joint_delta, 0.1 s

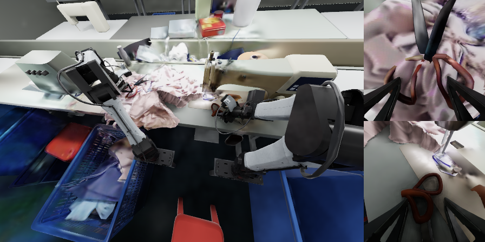R joints -5 92 32 -1 -41 -56, 312 -127 29, 43 62 -66, 86 -51 9, 69. L joints 44 137 127 -77 20 79, 386 498 87, 28 -21 -94, -59 -81 0, 90. Camera -58 2 558, 45 15 -88, 18 -98 -8

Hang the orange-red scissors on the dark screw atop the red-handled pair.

R497502485497520495499 L493506497495492504499
